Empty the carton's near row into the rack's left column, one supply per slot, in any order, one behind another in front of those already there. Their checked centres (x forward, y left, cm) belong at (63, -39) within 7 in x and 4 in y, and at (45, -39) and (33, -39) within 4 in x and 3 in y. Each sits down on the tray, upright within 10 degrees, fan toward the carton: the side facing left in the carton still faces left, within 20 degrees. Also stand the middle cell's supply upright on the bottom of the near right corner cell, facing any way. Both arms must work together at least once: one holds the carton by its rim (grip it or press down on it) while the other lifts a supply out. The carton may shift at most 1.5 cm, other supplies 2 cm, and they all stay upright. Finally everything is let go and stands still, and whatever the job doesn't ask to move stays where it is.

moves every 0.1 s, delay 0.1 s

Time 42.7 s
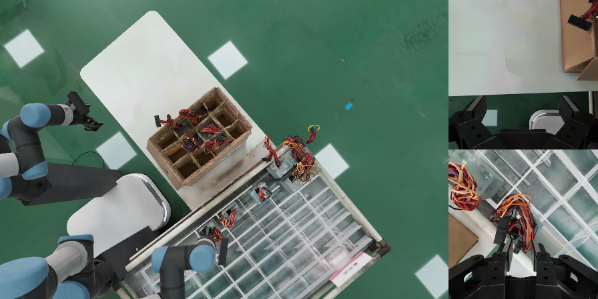C584 R485803190498600500487499401023 L371803317527594521561500421085

R487502575493516504500
R485510578493516504500
R485510578493517504500
R485511578493516504500
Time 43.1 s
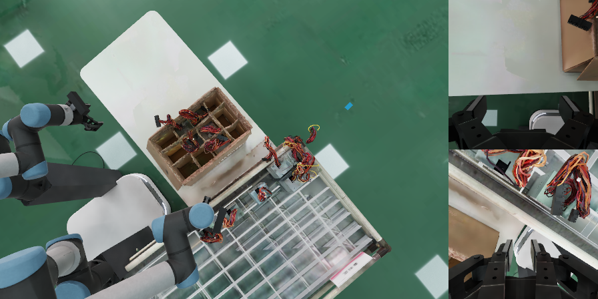C584 R480803220493599491465489407023 L371803317527594521561500421085

R485511577493517504500
R485511578493516504500
R485511577493516503500
R485511578493516504500
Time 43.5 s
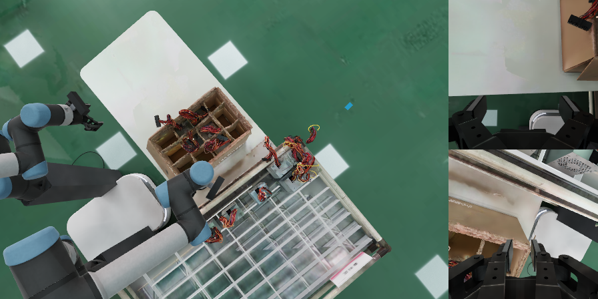C584 R475806248486598485447480417023 L371803317527594521561500421085

R485511578493517504500
R485512578493517504500
R484512577493516504500
R486518564494513503500
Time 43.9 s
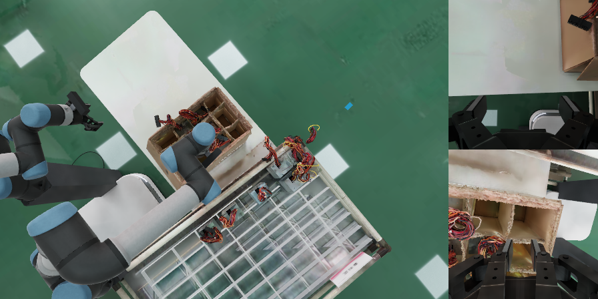C584 R471810277478596481432471432023 L371803317527594521561500421085

R489525551495511502500
R494526527497506501500
R497522513498503501500
R498512501
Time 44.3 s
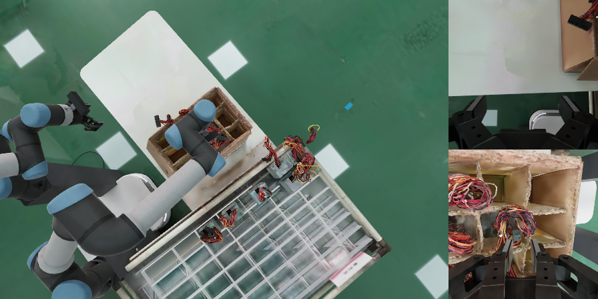C584 R468818293473594479426466443023 L371803317527594521561500421085

R498506501
R498501501
hold
hold
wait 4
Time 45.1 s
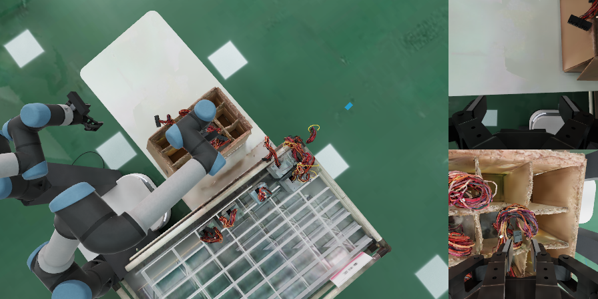C584 R467820294473594478426465443023 L371803317527594521561500421085

R500503499500500500540
R500505499500500500540
R499512498500500500540
R497517497500500500540
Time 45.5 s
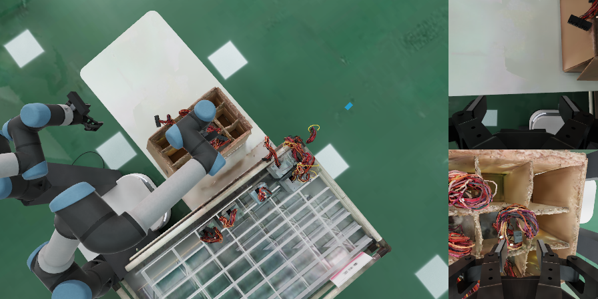C584 R467821293473594479426465443042 L371803317527594521561500421085

R496526496500500500528
R495530495500500500516
R495532495500500500505
R494531494
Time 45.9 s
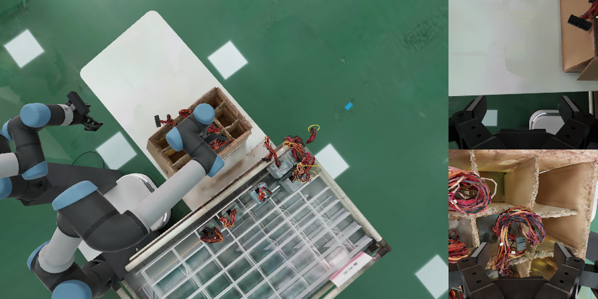C584 R466830292473594479426465443076 L371803317527594521561500421085

R495526496
R495522496
R497514498
R498511497
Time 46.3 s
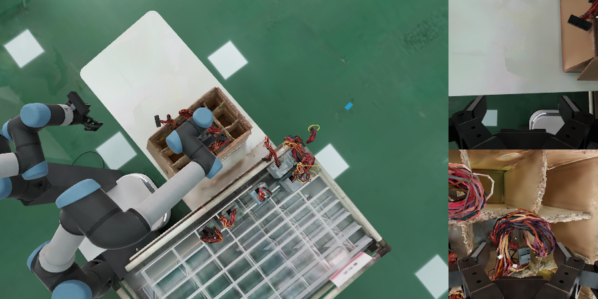C584 R464838291473594479426466443076 L371803317527594521561500421085

R499505499
R499503499
hold
hold
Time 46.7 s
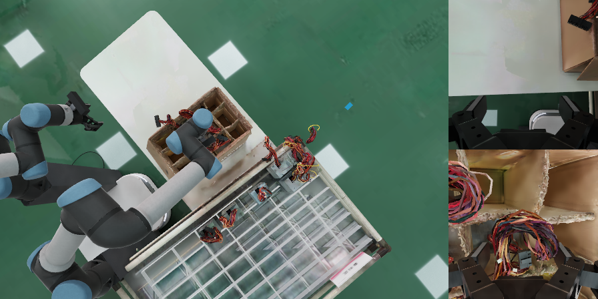C584 R464840291473594479426465443076 L371803317527594521561500421085

hold
R500501499500500500460
R500500499500500500460
R500499499500500500460
R500498499500500500460
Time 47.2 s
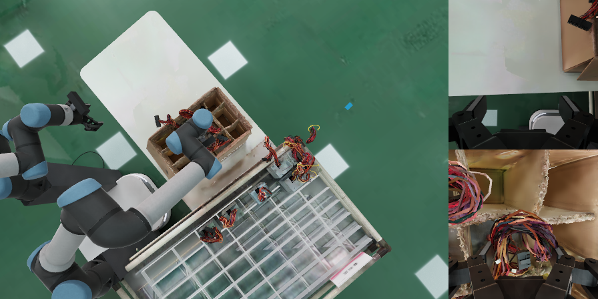C584 R464840291473594479426465443062 L371803317527594521561500421085

R500493500500500500460
R501488500500500500460
R501473500
R503460501
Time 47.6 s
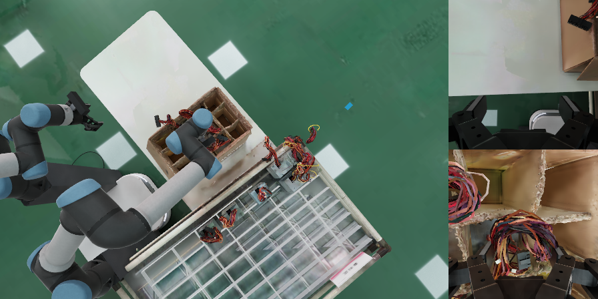C584 R463839290472594478426465443062 L371803317527594521561500421085

R502442502
R503432502
R502421501
R502417501
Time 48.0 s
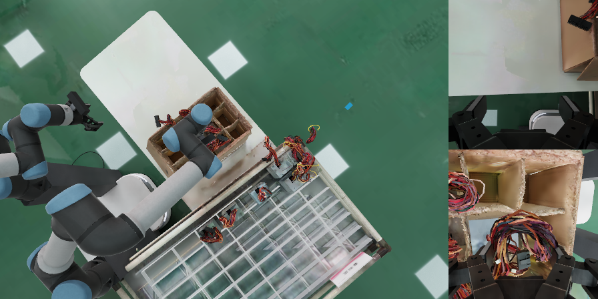C584 R463824291472593478426464443062 L371803317527594521561500421085

R502415501
R502415501
R502417500
R502419499
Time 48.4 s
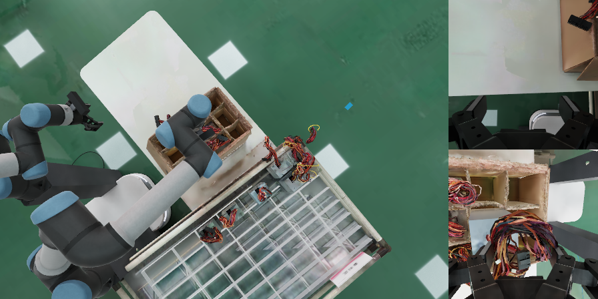C584 R463792291472593478426464443062 L371803317527594521561500421085

R497440479
R492458460
R488483442
R488495440
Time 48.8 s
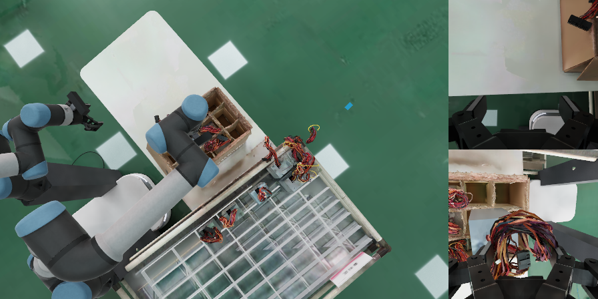C584 R461775282472593478426464443062 L371803317527594521561500421085

R489503445
R491502453
R495499469
R497498478
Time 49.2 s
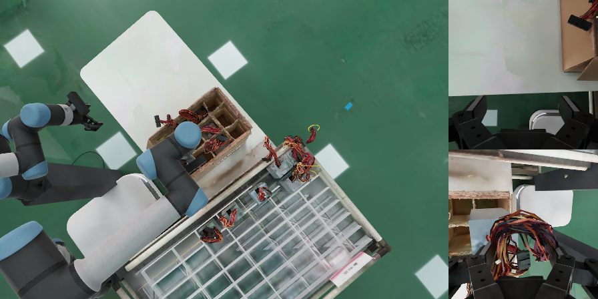C584 R457776263472593478426464443062 L371803317527594521561500421085

R500496491
R500496495
R501495499
R501495499
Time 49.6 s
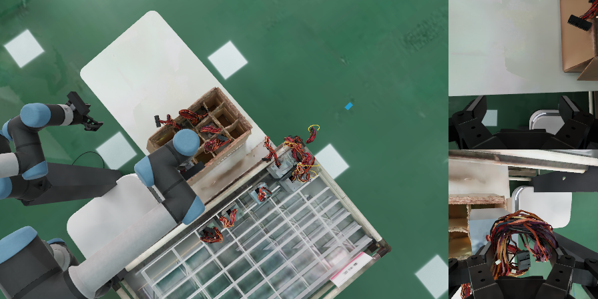C584 R456777260472594478426465443062 L371803317527594521561500421085

R502495500
R502495500
R502495500
R501496499
R501496499
R501497500
R501497500
R501497500
R501497500
R501497500
R501498500
R501498499
R501498499
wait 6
R499503500
R499507499
R498513499
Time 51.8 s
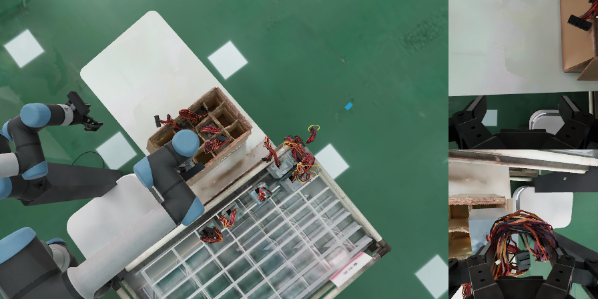C584 R456776259473594479426465443062 L371803317527594521561500421085

R498516499500500501490
R499520500
R499523500
R499525500
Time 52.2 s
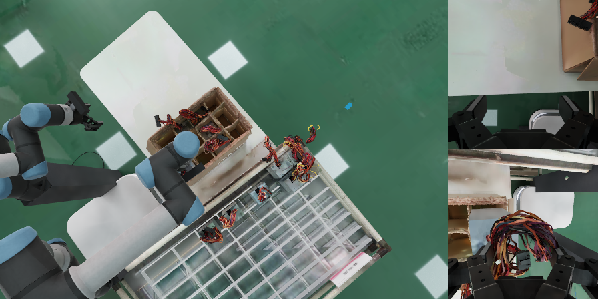C584 R456780259472594479426465443062 L371803317527594521561500421085

R499525500
R499532500
R499540501
R499552501
